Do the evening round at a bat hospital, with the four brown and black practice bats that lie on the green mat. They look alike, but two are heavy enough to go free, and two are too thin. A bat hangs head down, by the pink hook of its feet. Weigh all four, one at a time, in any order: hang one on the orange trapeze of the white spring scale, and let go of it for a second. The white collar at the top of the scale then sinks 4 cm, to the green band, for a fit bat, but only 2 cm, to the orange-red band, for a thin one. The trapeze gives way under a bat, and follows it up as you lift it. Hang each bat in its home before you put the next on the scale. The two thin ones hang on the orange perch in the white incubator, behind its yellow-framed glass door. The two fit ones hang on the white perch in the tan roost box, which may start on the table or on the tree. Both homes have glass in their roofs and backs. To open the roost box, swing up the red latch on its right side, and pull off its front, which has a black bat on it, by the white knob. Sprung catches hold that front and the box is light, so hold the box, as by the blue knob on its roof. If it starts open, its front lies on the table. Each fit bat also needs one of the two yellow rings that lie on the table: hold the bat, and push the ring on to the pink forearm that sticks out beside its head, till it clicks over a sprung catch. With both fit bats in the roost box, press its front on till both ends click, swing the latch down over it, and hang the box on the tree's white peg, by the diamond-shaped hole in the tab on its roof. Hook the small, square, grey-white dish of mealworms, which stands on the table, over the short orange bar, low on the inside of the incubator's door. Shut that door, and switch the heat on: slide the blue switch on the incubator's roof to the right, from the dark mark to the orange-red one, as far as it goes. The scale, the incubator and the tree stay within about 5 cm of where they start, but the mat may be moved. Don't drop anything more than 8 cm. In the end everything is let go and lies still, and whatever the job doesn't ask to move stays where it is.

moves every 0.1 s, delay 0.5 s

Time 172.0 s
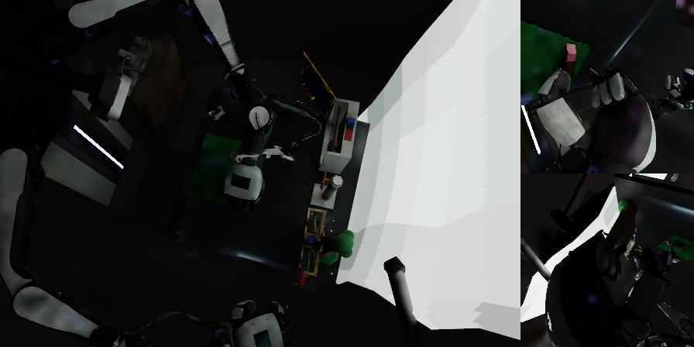C574 R500739240509571570401515498027 L485772316457590504491500400037

R515499506509506502500
R509500504505504502500
R507500503504503501500
R507500502505503501500
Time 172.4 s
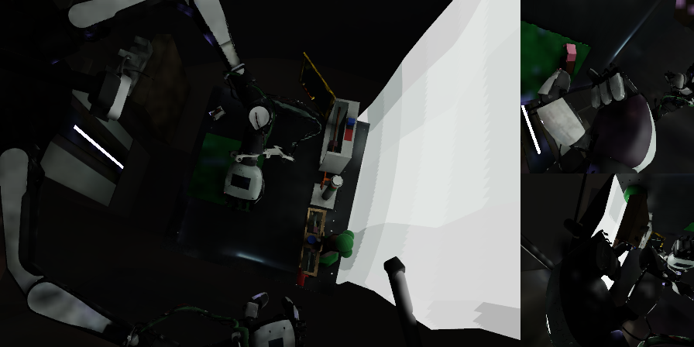C574 R507737243517554583401507515027 L485772316457590504491500400037

R508499502506503501500
R508500502505503502500
R508500503505503502500
R508500503504503501500
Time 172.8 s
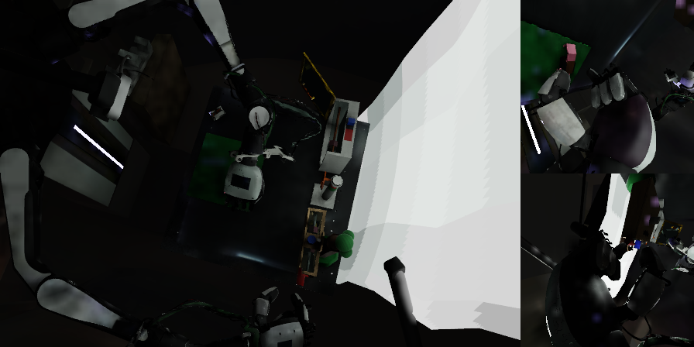C574 R512736245522544587403502523027 L485772316457590504491500400037

R505500502
R502501501
hold
hold
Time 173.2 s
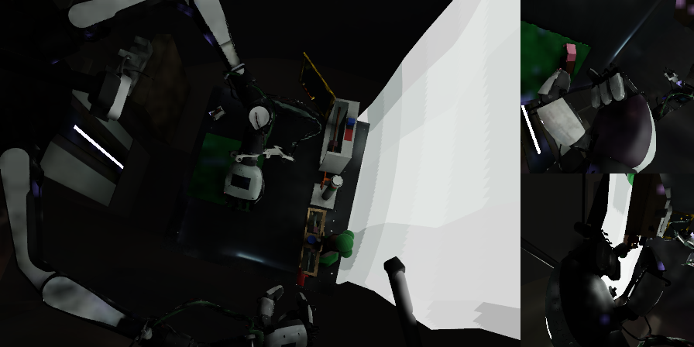C574 R515735246525537590404498527027 L485772316457590504491500400037

R505505502495496504500 L496508500
R509509503490492508500 L492516500
R513509508488491508505 L490521502
R515506514491492506505 L489521502
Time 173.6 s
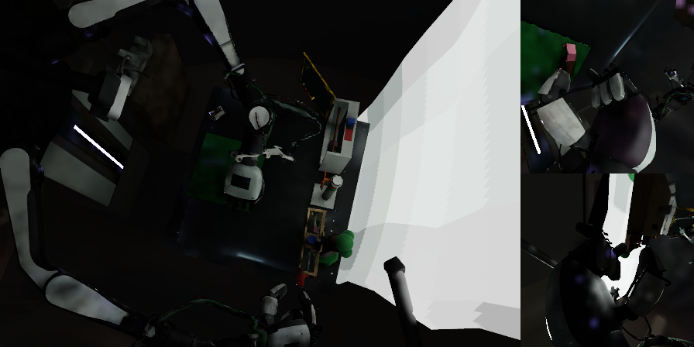C574 R516735247527534590404497529027 L485772316457590504491500400037

R512504515495494503500 L491513501
R509501515499497501500 L493510500
R505501513 L494509500
R502500508 L494510500
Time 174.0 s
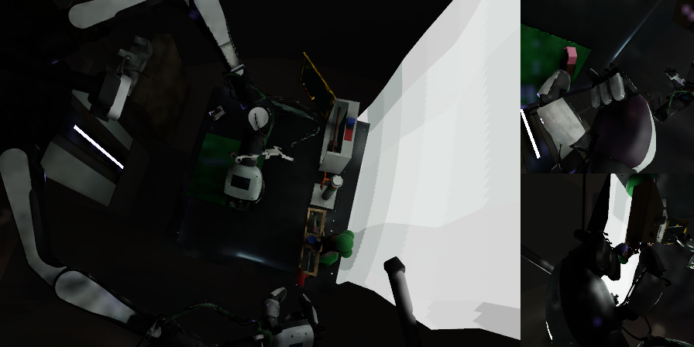C574 R517738245519544588404492525027 L485775316458591503492499400037

R501500506 L494509501
R501500505 L496505500501500500462
R501500505 L498502500500500500462
R501500506 L498501499500500500477
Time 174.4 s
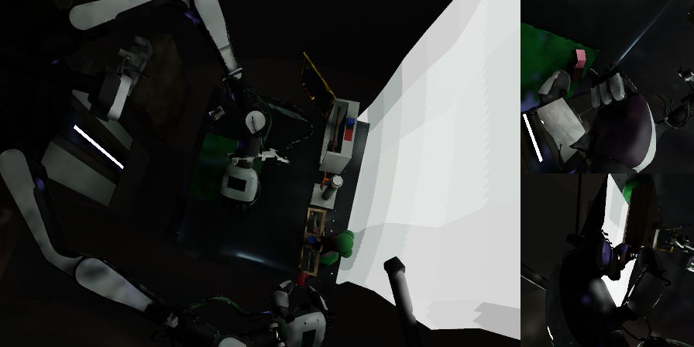C574 R520739249512549586403489520027 L483780316458591503491499400037

R501499505 L498501500500500500481
R500500503499499500471 L498501501500501500481
R500500500499499500471 L498501501500501501481
R500500500500500500483
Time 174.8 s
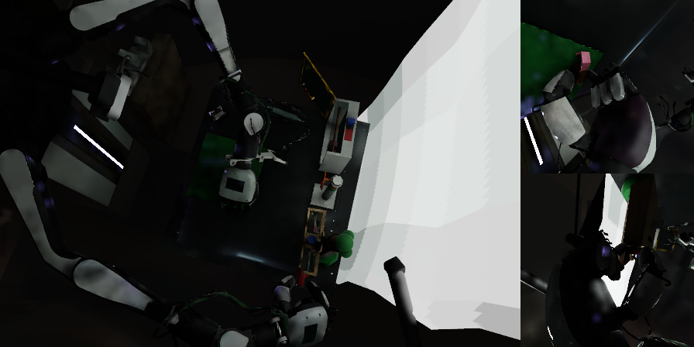C574 R521740252512549586403489520027 L481782316458591503492500400024

R500500500500500500488
R500500500500500500488
R500500499500500500488
hold
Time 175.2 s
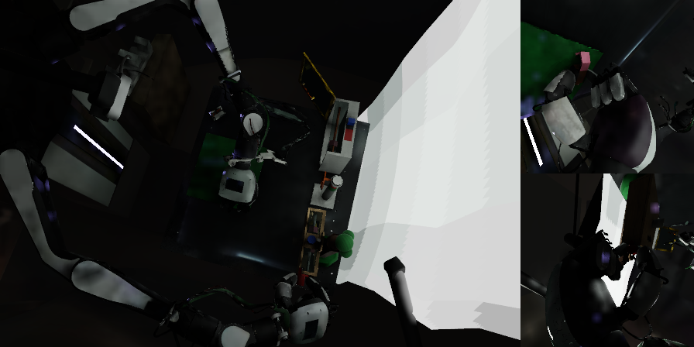C574 R522739254512549586402489519017 L481782316458591503492500400023

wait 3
R498501500498502495490 L500488500
R496501501498503489490 L500475500
R494501500499504486490 L507472494495503493490
R493502500500505486490 L516474489490504487490
R492503501500505487490 L517486490489504485490
R492504502501505488490 L518493491489503485490
R492504502501505487490 L518495492490502486490
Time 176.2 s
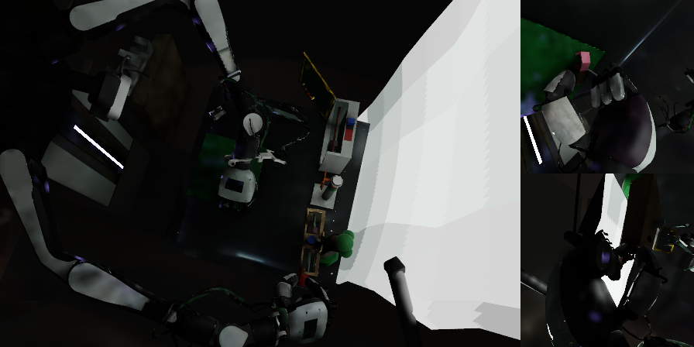C574 R522739254514551585402495519015 L480781317457590505491501400023

R492504503500505487490 L518497493491502485490
R492504503500504486490 L519496494491501485490
R492504504500503486490 L520496494492500485490
R494504505499502486490 L521495496493499484490
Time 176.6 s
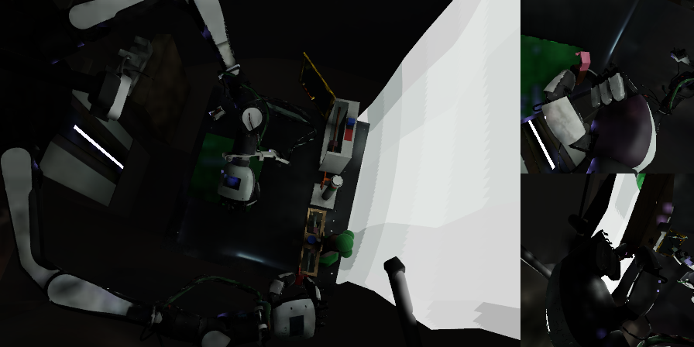C574 R520740254528551582404517522015 L486773312474597494483490402023

R495503504498501486490 L521494497493499484490
R496503503498500486490 L521493499494499484490
R497504503498499486490 L522493500494498484490
R498504504497499485490 L523493502495497483490
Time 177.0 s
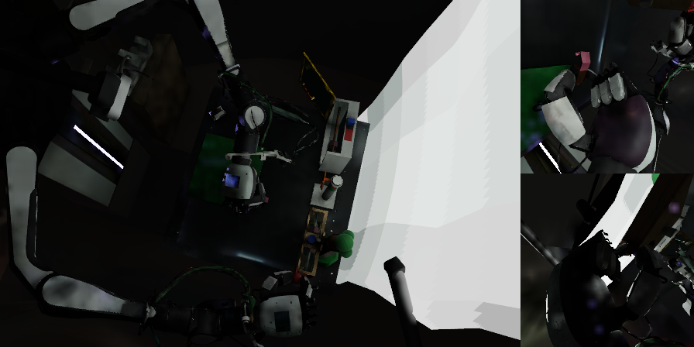C574 R519741255542547578411536526015 L493771308497598481476481405023

R499504504496499485490 L523493504496497483490
R499504504497498485490 L522493505497497483490
R499504504497498485490 L523492506497496483490
R499504504496498485490 L522492508498495483490
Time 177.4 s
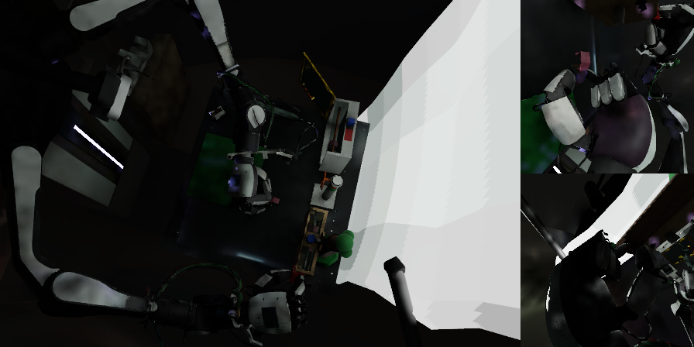C574 R517742256552541575420554526015 L501768306521593470470477407023

R500504504496499484490 L521493509499495483490
R500505504496499484490 L519493510500495483490
R500506505496499484490 L519492511500495482490
R500506504497499490490 L518493512501495483490
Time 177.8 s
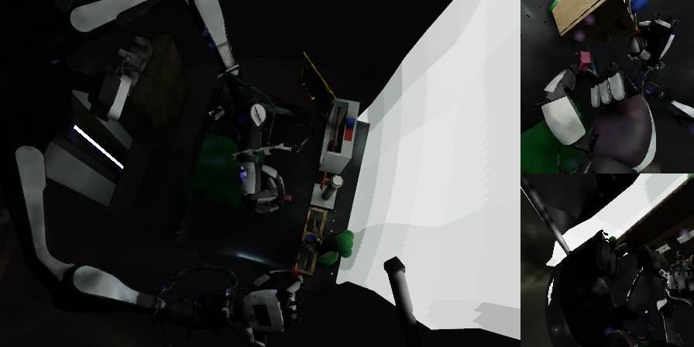C574 R517743255559534573432570522015 L510765307546582466468479408023

R501507504499500497490 L517494513502495483490
R501505503500500501520 L515493513504495483490
R500503502500500501521 L514494514504495484490
R496502497500500501514 L508497508502497491490
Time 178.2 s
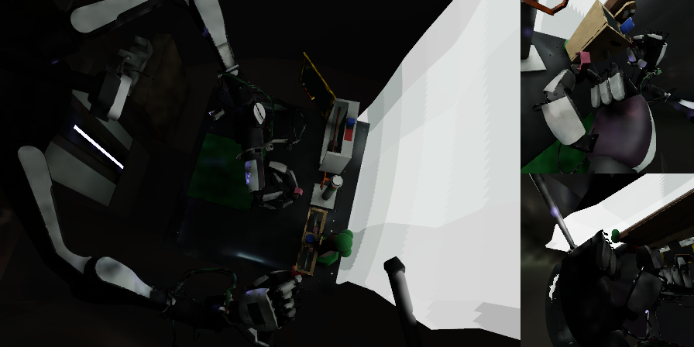C574 R517743256564524573448584517015 L519761310568566468469487406023

R491499493500499500511 L503500504
R490499490500500501508 L501498501
R491498489500500501506 L501497500
R492497491500500500505 L501498500
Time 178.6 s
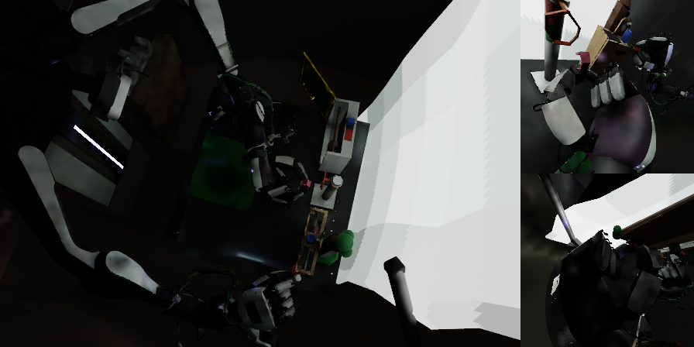C574 R517743256566521572454587516017 L526758315585546476474498404023

R495498495499500500505 L501498500
R496498496499500500505 L501497500
R495498496500500500505 L501497500
R495499495500500500505 L501498500
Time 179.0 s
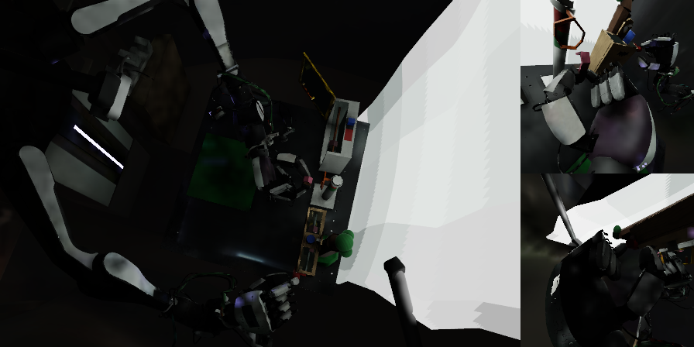C574 R514743253565522572453587516025 L527758316588543478475500403023

R494499495500499500505 L501498500
R496499496 L501498500
R498499498 L501498500
L501497500
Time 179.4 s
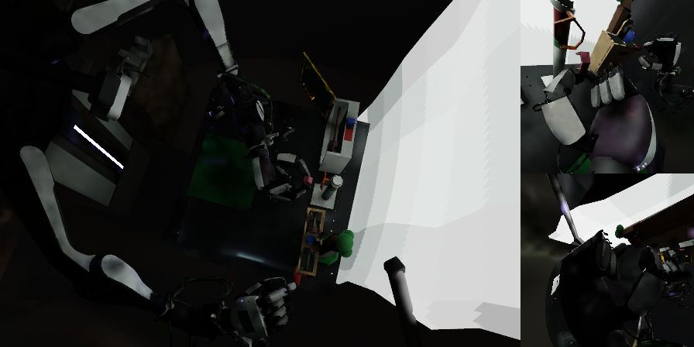C574 R512742251566522572454587516025 L527758316588543478475500403023

L501497500
hold
hold
R493500499502500505500 L507498500
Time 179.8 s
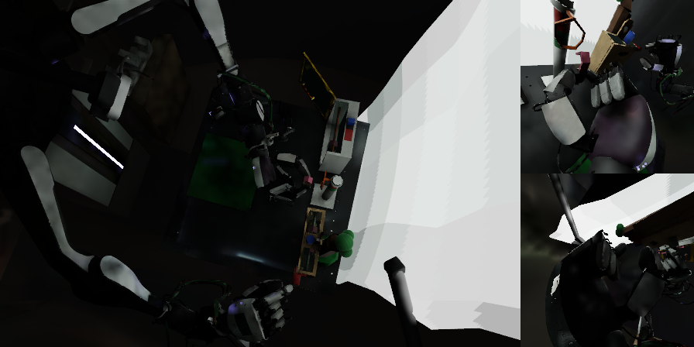C574 R511742250565522573453587515026 L527758316588543478475500403023

R486501497503500510500 L514499499
R481499495503500512500 L518498498
R481495492502501512500 L518496497
R481494492502501512500 L515497495
R481494492503500512500 L513497494
R481494493503500512500 L509504496
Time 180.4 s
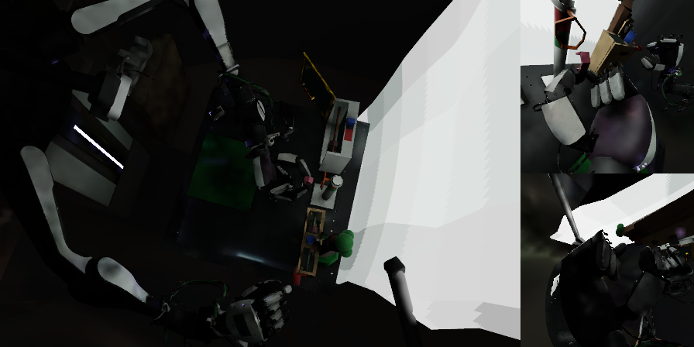C574 R509743250564523573450585517026 L528759317587543478475501403023

R481495493502501512500 L505509497
R488495494501501508500 L502509498
R495496496500500503500 L500511498
R499498498 L500510499
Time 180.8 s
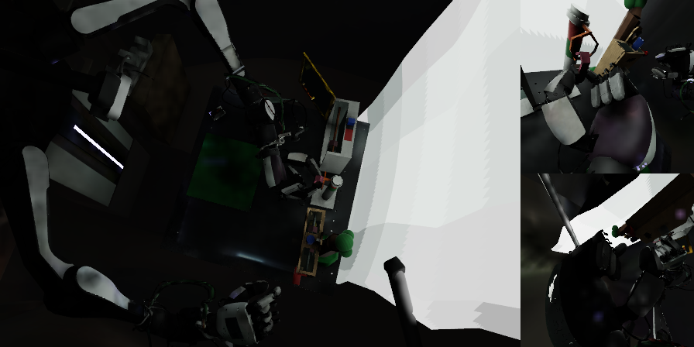C574 R502743249559530575437575520026 L535758317588543479476501403023

L499511499
L499508499
L500507499
L500506499
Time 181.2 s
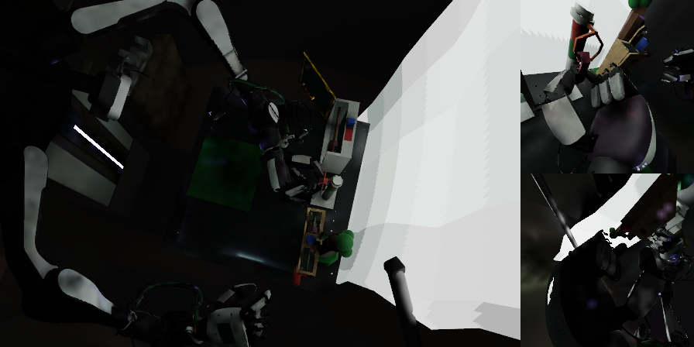C574 R497742247556535575428565523026 L537760316588542478476501403023

L500508500
L500509500
L500508500
L500504500500499501517
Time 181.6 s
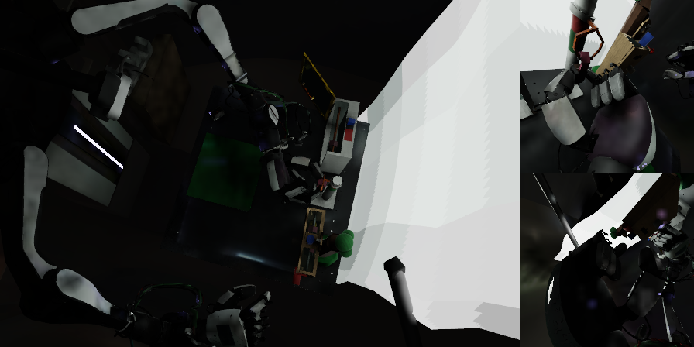C574 R497742246556535575428565523026 L537763316588542478476501403023

L500502500500500501517
L500501500500500501514
L500500499500500500509
L500500500500500500506
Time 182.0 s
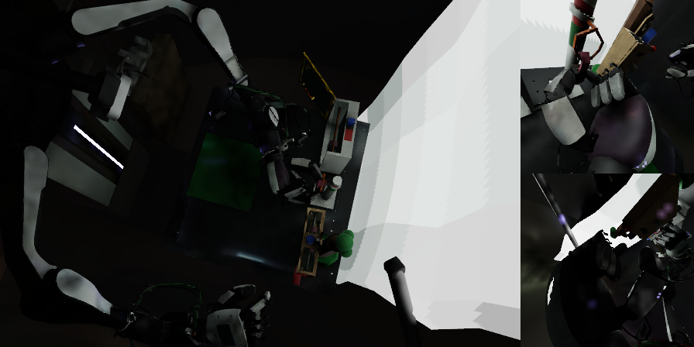C574 R497742247555535575428565523026 L537766315588542478476500403023

L500500500500500500505
hold
hold
hold
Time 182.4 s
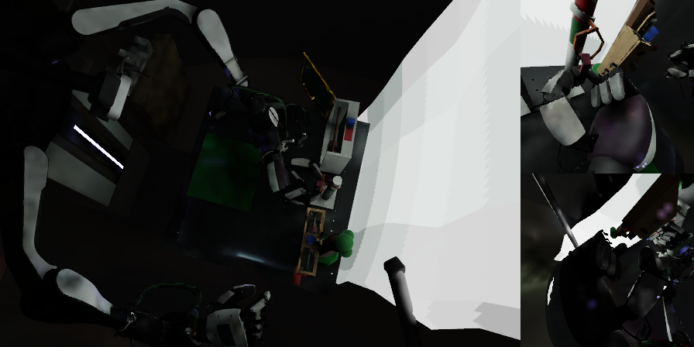C574 R497742247555535575428565523026 L537767315588542478476500403029

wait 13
L500499500499500496500
L501499500498500491500
L500502499497500490500
L500504499497500491500
L499504498498500496500
L499504498
L499501499500500500468
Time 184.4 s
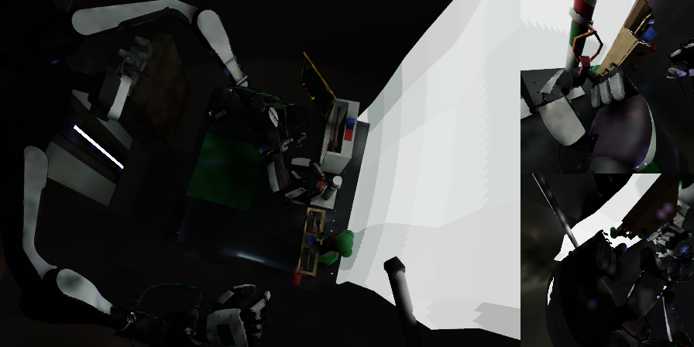C574 R497742247555535575428565523026 L537765316590538478476501403031

L499501500500500500468
L499501500500500500481
L500501500500500500481
L500501500500500500481
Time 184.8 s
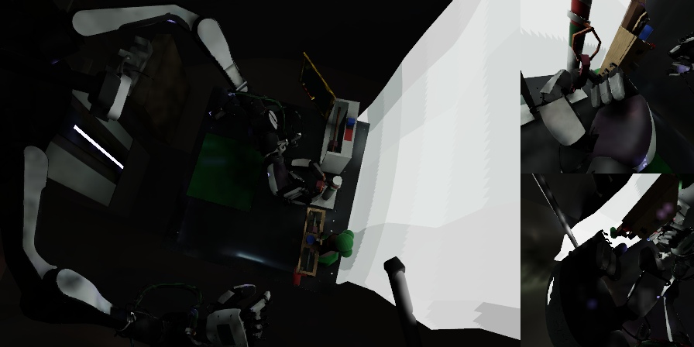C574 R497742247555535575428565523026 L537766316593528477476500403031

hold
hold
hold
hold
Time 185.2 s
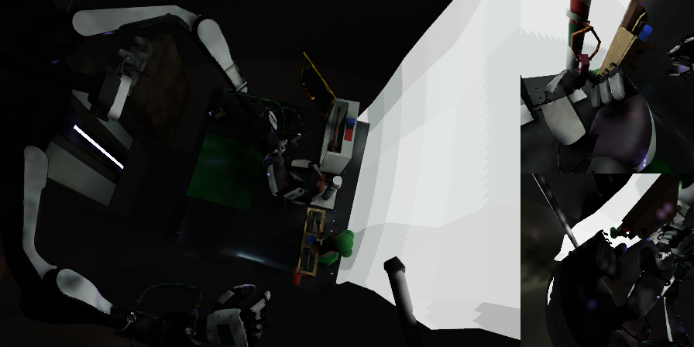C574 R497742247555535575428565523026 L537766315593528477476500403023

L499493500
L499485500
L499478499
L501473500
L497479501
L493486503
L489493504
L486496504
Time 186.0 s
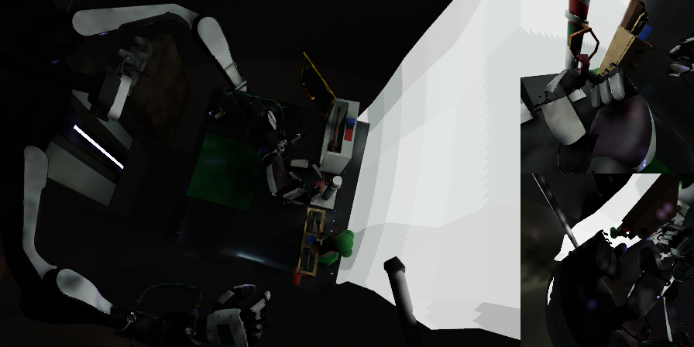C574 R497742247555535575428565523026 L537765315593529478477500403023

L479498506
L473500508
L476501520501499504490
L482501531502497507490
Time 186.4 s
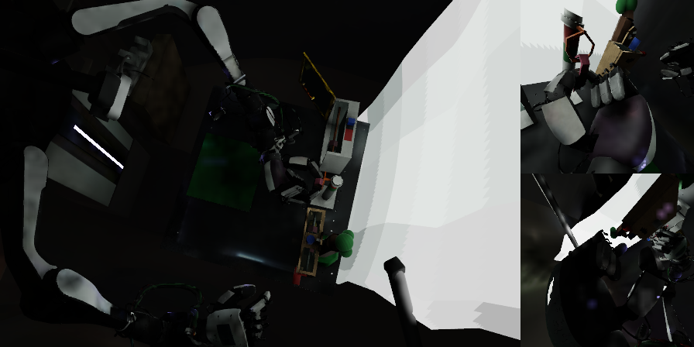C574 R497742247555535575428565523026 L535758315593528477476500403023

L491498529502497506490
L500497532502496505490
L506497536501495506490
L508497541501494507490
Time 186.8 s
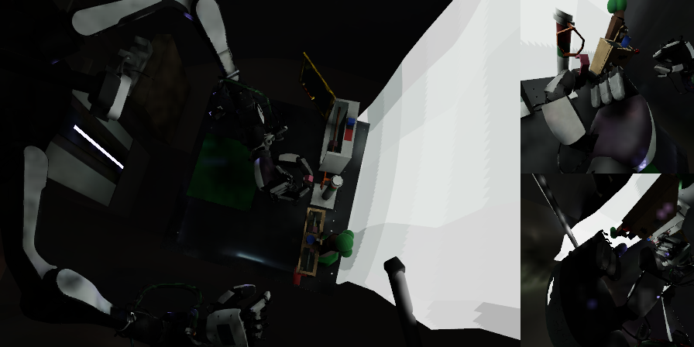C574 R497742247555535575428565523026 L527757317593528477477499403023

L507496530501496503490
L509495529501496503490
L512496533501495505490
L512497534502496504490
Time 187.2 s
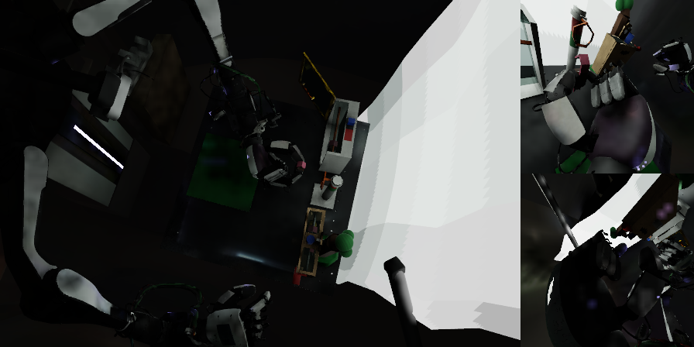C574 R497742247555535575428565523026 L524758328591537482481500402023

L511496527501496502490
L512496522501497502490
L512497518500497503490
L513497517
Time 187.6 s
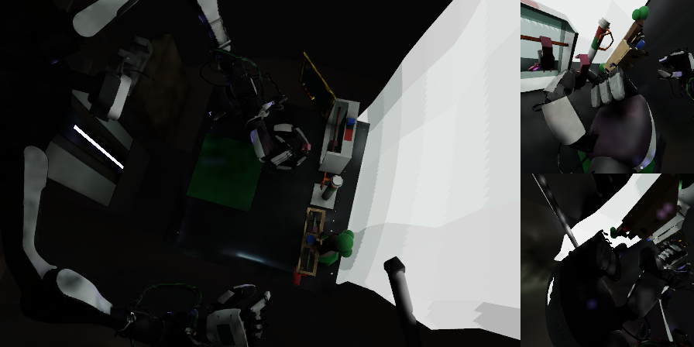C574 R497742247555535575428565523026 L527758340589544488487499401023

L512497515501498501490
L510498512
L508497510501498500490
L506497508
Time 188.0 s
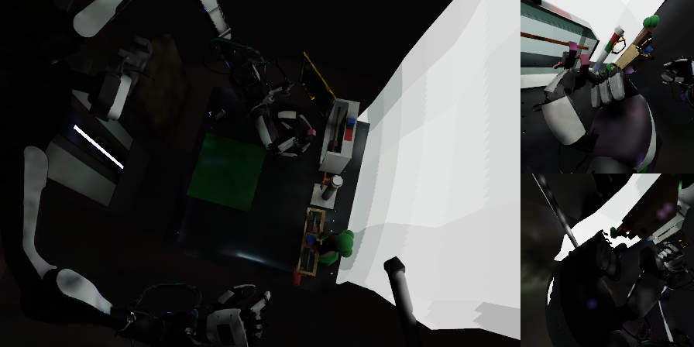C574 R497742247555535575428565523026 L530758349586550492491499400023

L505498507500498501490
L506499508
L506498508
L505498505
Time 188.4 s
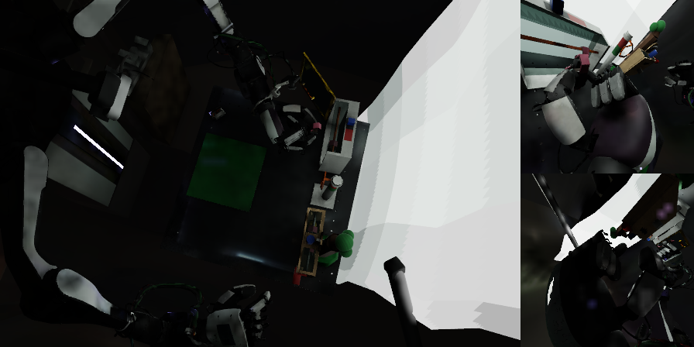C574 R497742247555535575428565523026 L534758353585552494494500400023

L503498503
hold
hold
hold
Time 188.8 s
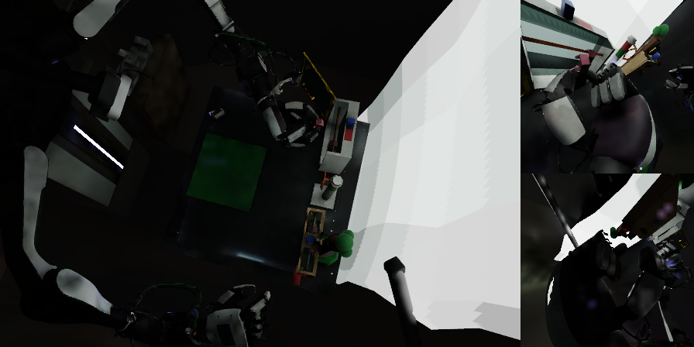C574 R497742247555535575428565523026 L535758356585553496495500400023

L508501500
L517503501
L520504501
L518503499
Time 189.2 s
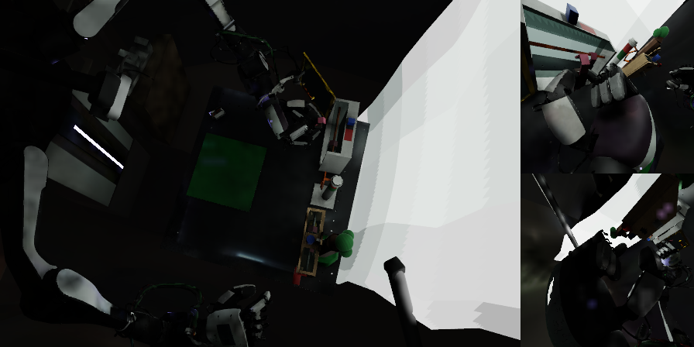C574 R497742247555535575428565523026 L536758357585553496496500400023

L515502496
L514502496
L509501497
L507502497
L505503497
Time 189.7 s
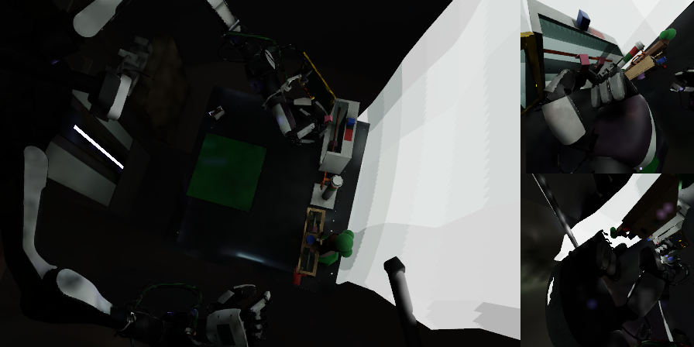C574 R497742247555535575428565523026 L542759359585553497496501400023

L505503497
L501505498
L499507498
L498507498
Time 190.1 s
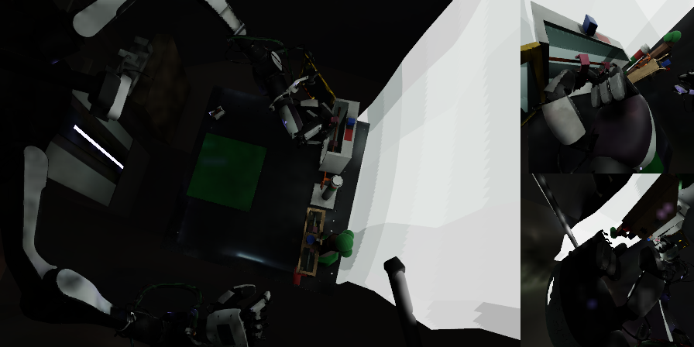C574 R497742247555535575428565523026 L546760358585553497496501400023

L498505499
L499502499
L499502499
L499502499
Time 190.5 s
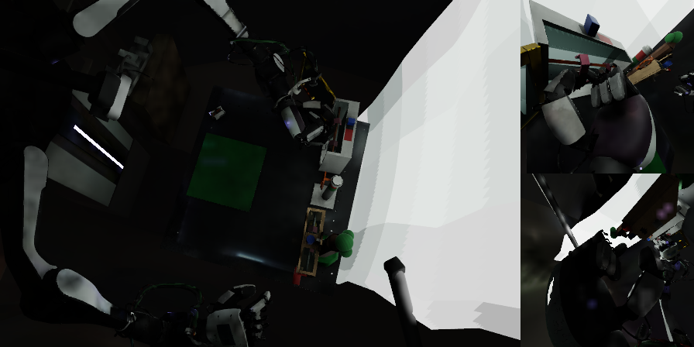C574 R497742247555535575428565523026 L547762358585552497496500400023

L499502499
hold
hold
hold
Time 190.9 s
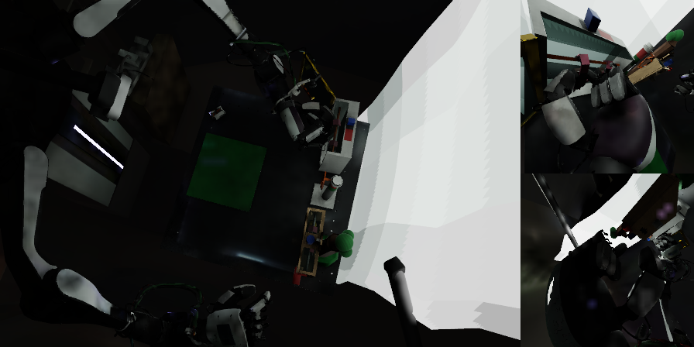C574 R497742247555535575428565523026 L547763357585552497496500400023

hold
L500500500500500501514
L500500500500500501513
L500499500500500500510
L501498501500500500506
L500498500500500500505
L501498500500500500505
L501498500
L501497501
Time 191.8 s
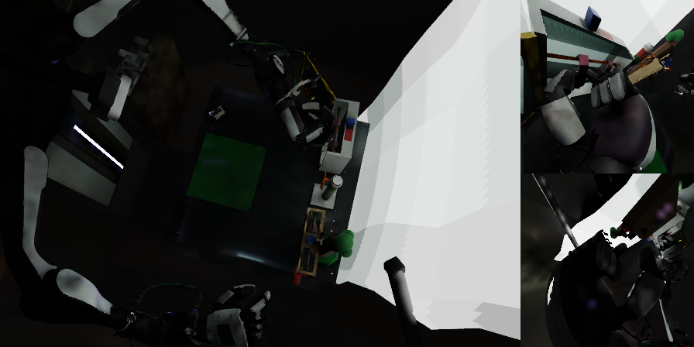C574 R497742247555535575428565523026 L547763357585553496496500400025

L501497501
L494495501
L487492501
L481491501
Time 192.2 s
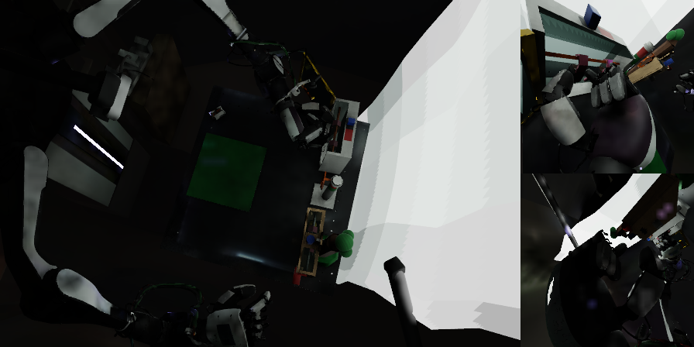C574 R497742247555535575428565523026 L547763357585553496496500400027

L480490503
L473488505
L467486505
L475489504
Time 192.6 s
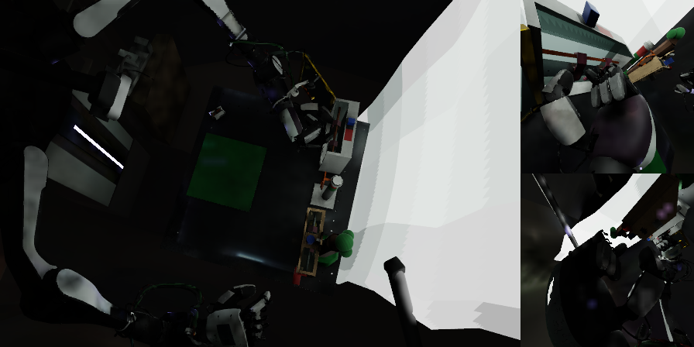C574 R497742247555535575428565523026 L545763357585553497496500400027

L474491508501502499500
L470492513502504498500
L471493514502504499500
L472494515502507499508
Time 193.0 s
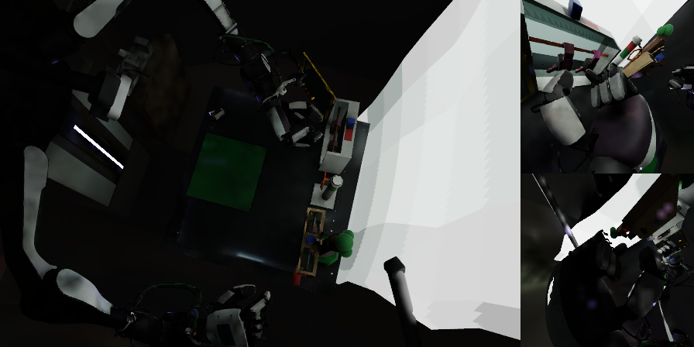C574 R497742247555535575428565523026 L536760357585553496495500400027

L469495518503511499508
L467497520505512498507
L467495517504512500511
L466494511504512501510
